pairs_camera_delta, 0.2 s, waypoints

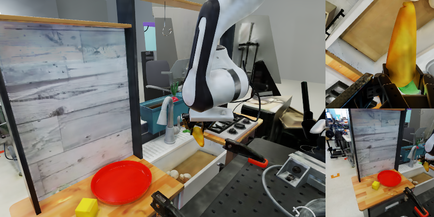R 136 94 747, -1 78 63, -100 3 -5, 39. Camera 416, 0 -94 -34

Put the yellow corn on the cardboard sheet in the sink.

position x=+20 y=+2 z=+37 rotation rx=+0.3 ry=+0.8 rz=+1.0 grip=-39
